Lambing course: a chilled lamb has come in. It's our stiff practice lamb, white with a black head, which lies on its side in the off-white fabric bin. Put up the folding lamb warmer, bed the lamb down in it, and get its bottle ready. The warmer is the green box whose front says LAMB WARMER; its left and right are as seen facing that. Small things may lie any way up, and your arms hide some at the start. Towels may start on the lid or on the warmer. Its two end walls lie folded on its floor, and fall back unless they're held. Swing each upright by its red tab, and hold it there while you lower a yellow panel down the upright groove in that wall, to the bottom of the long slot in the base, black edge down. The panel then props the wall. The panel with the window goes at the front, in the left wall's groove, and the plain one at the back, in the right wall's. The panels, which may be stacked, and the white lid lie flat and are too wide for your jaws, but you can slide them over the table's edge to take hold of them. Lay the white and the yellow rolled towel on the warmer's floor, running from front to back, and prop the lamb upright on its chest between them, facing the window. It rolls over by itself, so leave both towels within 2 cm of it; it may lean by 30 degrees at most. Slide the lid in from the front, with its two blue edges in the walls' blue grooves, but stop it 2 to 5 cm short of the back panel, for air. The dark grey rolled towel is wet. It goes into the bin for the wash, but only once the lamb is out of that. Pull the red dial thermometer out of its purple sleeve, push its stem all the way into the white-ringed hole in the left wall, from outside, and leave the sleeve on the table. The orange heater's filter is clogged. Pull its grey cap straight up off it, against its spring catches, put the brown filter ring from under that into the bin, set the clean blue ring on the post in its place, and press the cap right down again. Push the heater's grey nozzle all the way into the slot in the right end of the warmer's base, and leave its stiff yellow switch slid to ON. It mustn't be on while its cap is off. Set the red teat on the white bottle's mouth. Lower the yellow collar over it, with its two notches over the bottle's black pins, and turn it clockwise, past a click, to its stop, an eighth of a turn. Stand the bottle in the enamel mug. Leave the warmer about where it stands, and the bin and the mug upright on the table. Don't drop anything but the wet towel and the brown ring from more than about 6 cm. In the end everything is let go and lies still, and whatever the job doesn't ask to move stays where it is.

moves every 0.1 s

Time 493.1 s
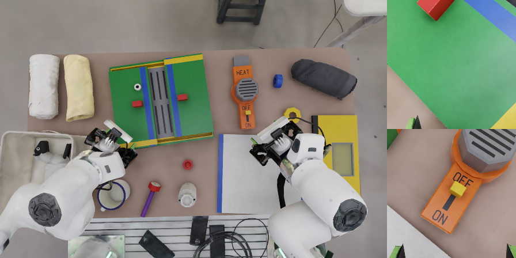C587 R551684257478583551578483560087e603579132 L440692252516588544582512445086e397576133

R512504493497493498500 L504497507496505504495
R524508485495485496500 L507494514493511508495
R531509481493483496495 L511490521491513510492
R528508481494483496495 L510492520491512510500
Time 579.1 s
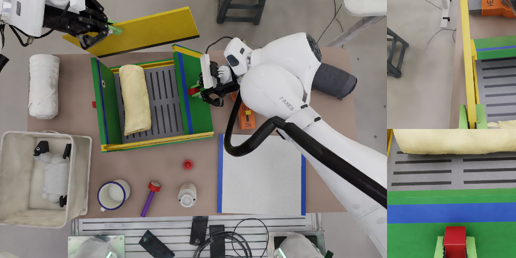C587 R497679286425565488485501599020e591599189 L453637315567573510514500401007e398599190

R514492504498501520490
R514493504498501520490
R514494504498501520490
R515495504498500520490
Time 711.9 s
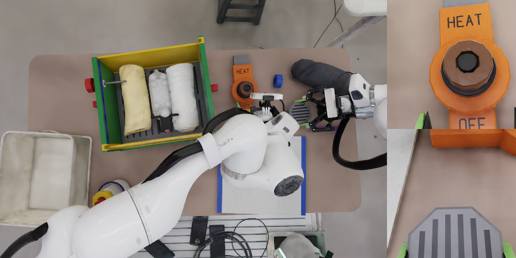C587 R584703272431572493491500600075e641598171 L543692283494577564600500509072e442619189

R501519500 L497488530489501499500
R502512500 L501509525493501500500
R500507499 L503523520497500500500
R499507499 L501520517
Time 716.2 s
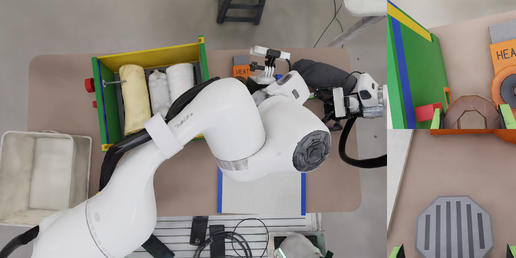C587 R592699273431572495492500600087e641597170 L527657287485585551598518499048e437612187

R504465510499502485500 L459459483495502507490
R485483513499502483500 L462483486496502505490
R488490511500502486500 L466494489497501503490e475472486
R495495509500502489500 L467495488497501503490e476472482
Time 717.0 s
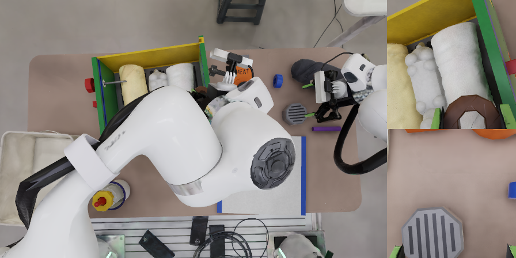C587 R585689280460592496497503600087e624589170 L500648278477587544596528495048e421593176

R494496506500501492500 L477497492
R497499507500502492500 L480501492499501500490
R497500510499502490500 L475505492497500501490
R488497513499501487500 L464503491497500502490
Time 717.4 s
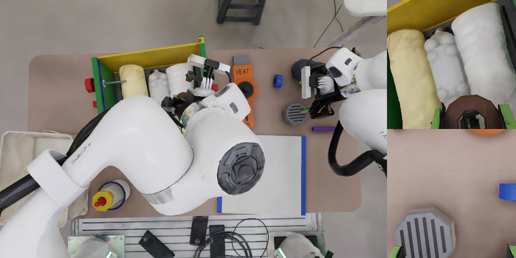C587 R582688283473596497499503600087e620589172 L489648274475588541595529494048e415587169

R492498508499501492500 L478499493
R498500508500501493500 L481501490499500501490
R497502510500502490500 L475503490
R488500513500502487500 L463502490498500501490
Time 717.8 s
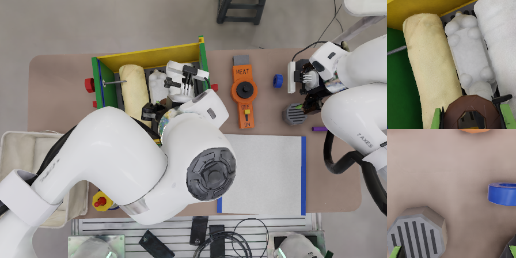C587 R578688286486599497502503600087e617591176 L478649270474588539595531494048e412583160

R491500509500501491500 L478500493
R498502510499501492494 L481501492498500501490
R498503511499502490494 L476502492
R488503514499502487500 L463501490497500500490
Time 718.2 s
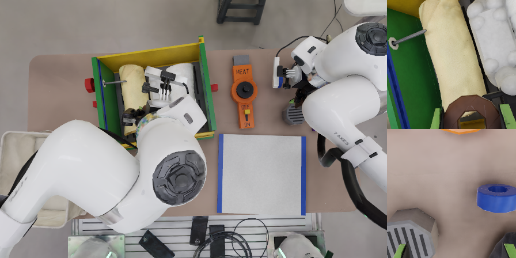C587 R575689290500600497504503600081e614594182 L467649266472589536595532494048e410580151

R493501509500501492500 L478499492
R497502510500501492500 L481501492498500500490
R498504512500502490500 L476502492
R488505514500502487500 L464501488498499500490
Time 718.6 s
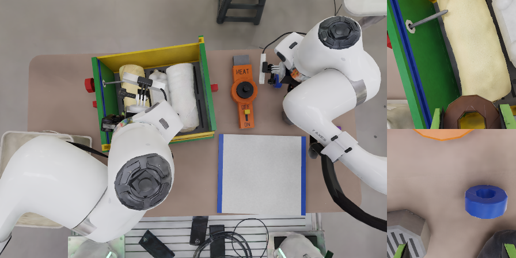C587 R572690294514599497506503600081e610598188 L456650262472590533595532493048e410578142

R492503510500501492500 L478499492
R498502510500501492494 L481501492498500499490
R497503512500502490494 L475501492
R488506514499502487500 L464500488498500499490
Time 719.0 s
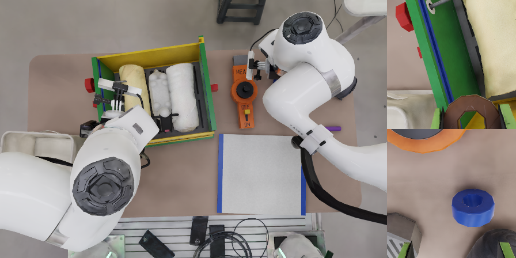C587 R569692297527596496508502600074e605604195 L445650258472591530595531493048e409577133

R492504510499501491500 L479498491e496500484
R498501511500502492500 L482501492498500499490
R497502512500502490500 L475501493497499499490
R488505514500502487500 L464500489497499499490
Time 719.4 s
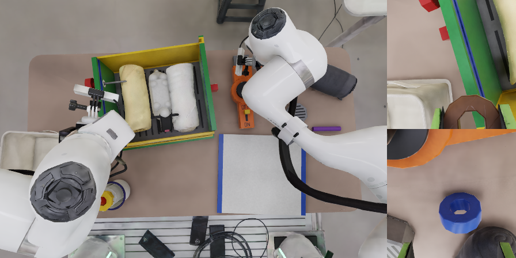C587 R567693301540591495511501599075e597611201 L434650254473592527595530494048e408577126

R490505510500501491500 L480498491
R500499506 L482499491499500499490
R506496502 L475501491498499498490
R502499500 L464500488497499498490
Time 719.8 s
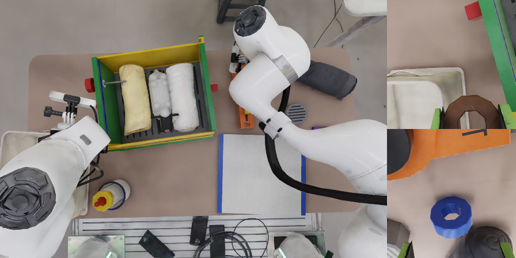C587 R566694303545589494511500599075e592616204 L424650250475594524596528494048e407578120

R498501499 L478499492
L482501492499500499490
L476503491499499497490
L464503488498499496490
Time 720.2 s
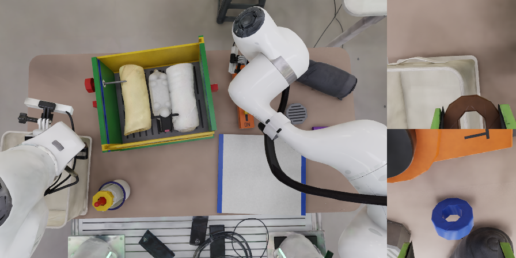C587 R565694303545589495511500599075e592616204 L413651246477595521597524495048e405579115

L478500493
L482503494499500497490
L477506492499499496490
L465507488498498494490
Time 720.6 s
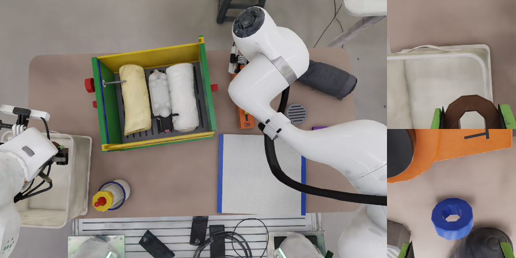C587 R565694303545589495511500599075e592616204 L402653242482597519598519497048e404580111

L479503492500499497490
L483506494500500495490
L478510492500499493490
L465513489499499490490
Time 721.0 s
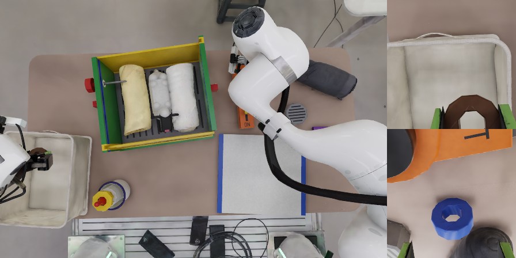C587 R565694303545589495511500599075e592616204 L392656238490598517599510499048e402581108

L479507494500500495490
L486512497500500496490
L484520497500499496490
L475526496500499494490
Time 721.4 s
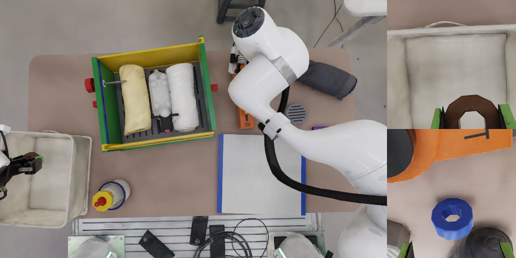C587 R565694303545589495511500599075e592616204 L384663235498599517600502500048e401581107

L484515499501500497490
L494512502
L497514503
L494518503
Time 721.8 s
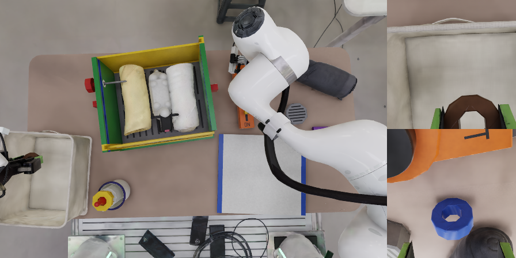C587 R565694303545589495511500599075e592616204 L381670235500599517600500500048e400580108

L494514503
L495508502
L496507502
L496507502
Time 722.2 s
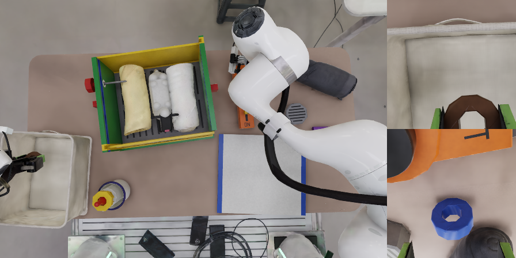C587 R565694303545589495511500599075e592616204 L379674235500599517600500500048e399580110

L496507502
L496506502
L496507502
L498504502
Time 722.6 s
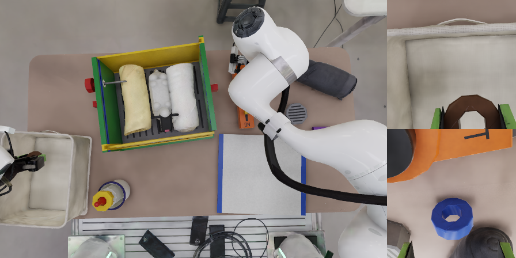C587 R565694303545589495511500599075e592616204 L378676236500599517600500500048e399579111

L498501502
L499499502
hold
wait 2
R505512498500497500500 L499500501500500500522
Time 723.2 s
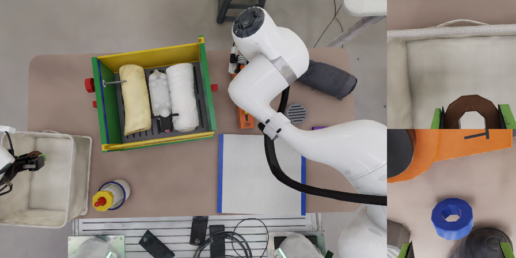C587 R565694303545589495510500599075e592615204 L378676236499598517600501500048e399579112

R511523495500494500500 L500500501500500500522
R515529495500496500500 L500500500500500500522
R514524497 L500499500500500500515
R510520499 L500500500500500500506
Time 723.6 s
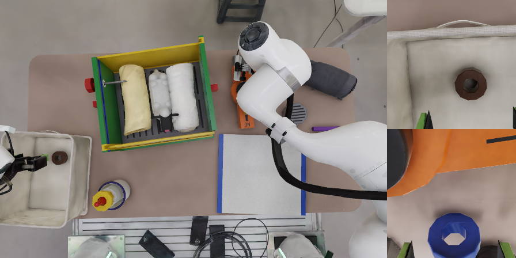C587 R571704302545589496506501600075e597614203 L378676236499598517600501500070e399579112

R509522499
R506514500501499500460 L500485499
R502504501501499500460 L500470499
R498498500500500500460 L500469499
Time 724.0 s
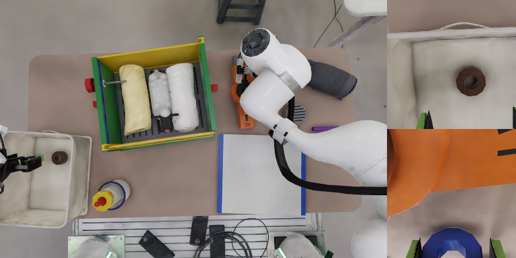C587 R573709302545589498505500600057e598614204 L378669236499598518600501500070e399580110

R499499499500500500460 L500472498
R500501499500500501460 L500473500
R500501500500500501460 L500473500
R500501500500500500460 L501485498
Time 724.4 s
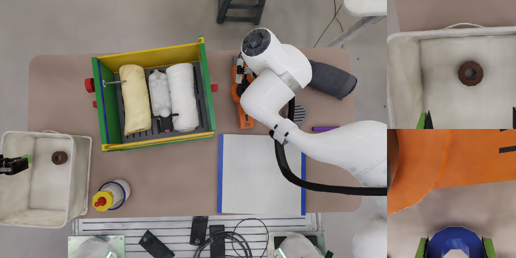C587 R573709302545589498505500600049e598614204 L378658236499598517600501500070e400580108

R500501500500500500460
L500503500
hold
R499487500
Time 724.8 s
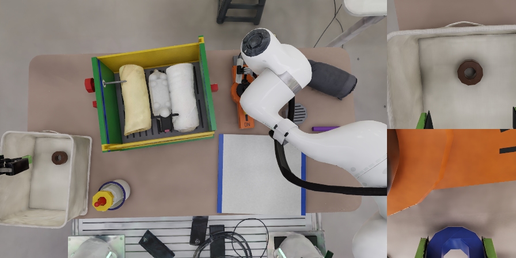C587 R573708302545589498505500600049e598614203 L378659236499598517600501500070e400580108

R499475500
R500468499
R500480498
R501489499
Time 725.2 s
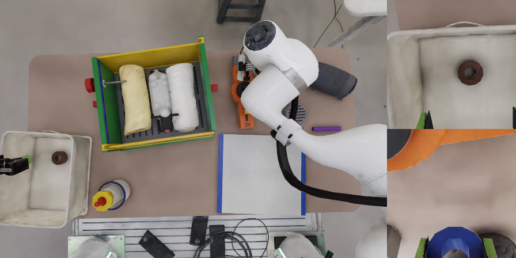C587 R573700302545589498505500600049e598611201 L378659236499598517600501500070e400580108

R501489500
R500483500
R499485499
R500489499
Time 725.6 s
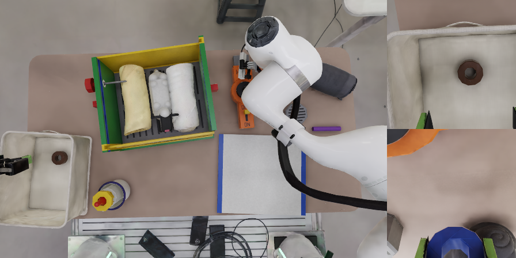C587 R573695302545589498505500600049e598610201 L378659236499598517600501500070e400580108

R501491500
R500490499
R500489499
R500490499
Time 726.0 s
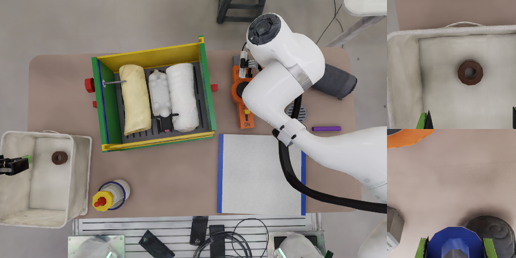C587 R573693302545589498505500600049e598609200 L378659236499598517600501500070e400580108

R500493500
R500496500
R500498499
R500498499
R500498500
R500498500
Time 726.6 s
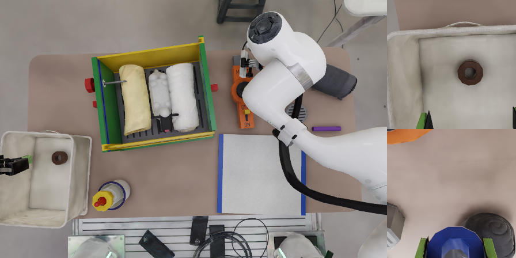C587 R573692302545589498505500600049e597609200 L378659236499598517600501500070e400580108

R500498500
hold
hold
L505500514501500500500
L510499529502500500500
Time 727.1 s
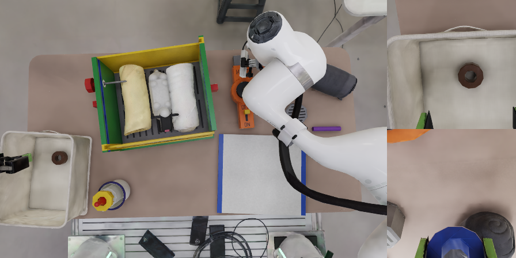C587 R573691302545589498505500600049e597609200 L379659239499598519600501500070e400580109

L514499538503500499500
L509499525
L509498521502499500500
L514497525503499500500
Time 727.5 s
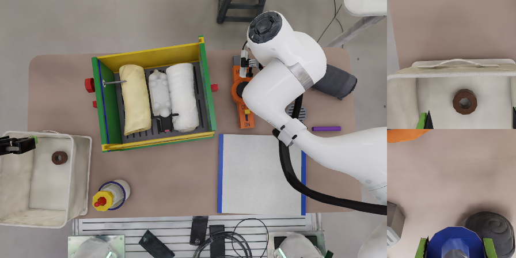C587 R573691302545589498505500600049e597609200 L383658251499598522600501501070e399578119

L518499535503500500500
L511501524
L515499517502499499500
L525497515503499499500
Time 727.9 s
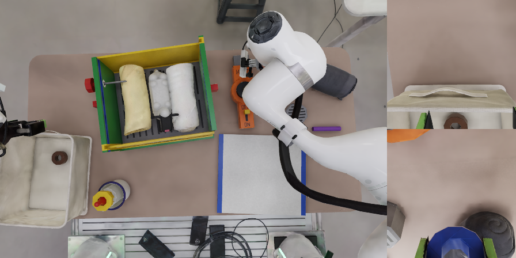C587 R573691302545589498505500600049e597609200 L389658261499597525600501502070e399577127

L534498520504500500500
L521500515
L520500508502500500500
L527499503502499500500
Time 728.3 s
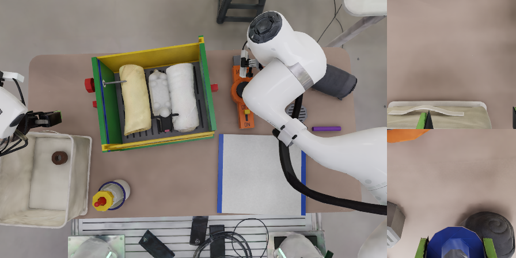C587 R573691302545589498505500600049e597609200 L400658266499596529600501502070e400576130

L539499504503499500500
L526500502
L522501502502500500500
L527501503503500500500
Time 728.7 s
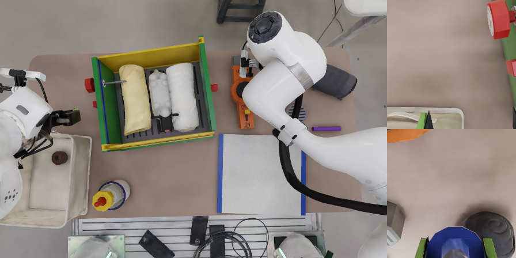C587 R573691302545589498505500600049e597609200 L412657268499595532600501502070e401577130

L539501503504500500500
L525501501
R499496494500500505490 L521500502502499500500
R498492488500500510490 L527499503502499500500
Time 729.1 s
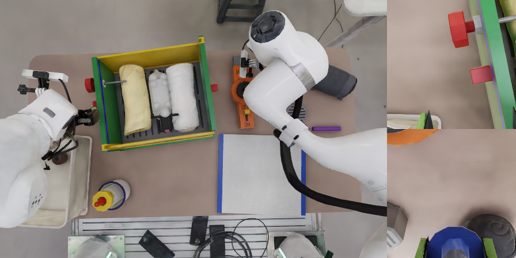C587 R572690301541591497505501600049e599608199 L424658269498593536600501503070e402577130

R500488485501500512490 L539500503503500501500
R501494489501500508490 L526500502
R497497489501499508490 L522500503502499500500
R496495488500499510490 L527499503503499500500
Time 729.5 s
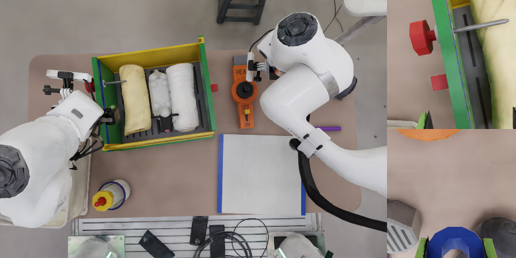C587 R571687296528596498505501600049e604601192 L436657270498592539600501503070e404577132

R499489485501500512490 L538500503503500500500
R501492489501500508490 L525500502
R498496489501499508490 L522500504502499500500
R496495488500499511490 L528499504503499500500
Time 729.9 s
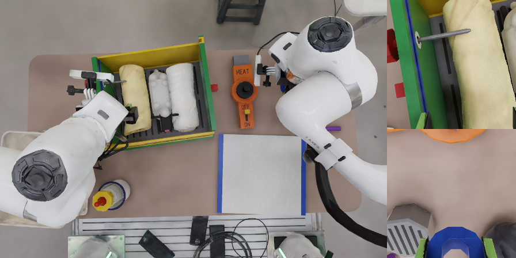C587 R571683291514599498504501600049e608595184 L448657271498591542600501504070e405577136

R499490486501500513490 L539500502503500500500
R501492489501500508490 L524500502
R497495489500499508490 L521500504502499501500
R495494489500499510490 L528499503503499501500
